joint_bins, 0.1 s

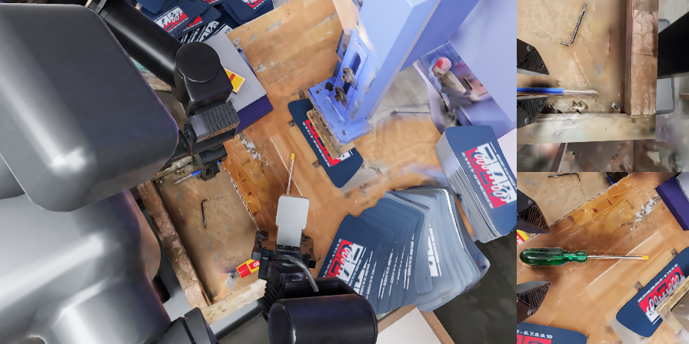R joints 1 -63 31 -146 -66 67 -24, 226 -142 60, 26 32 -91, 77 -63 0, 57. L joints -28 40 -74 -106 -51 -30 -81, 162 97 -62, -19 2 -98, 7 100 1, 25. Camera 135 -197 957, 13 21 -97, 85 -52 0

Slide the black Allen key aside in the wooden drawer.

128 128 128 128 128 128 128 142 133 121 124 127 114 136 128 62
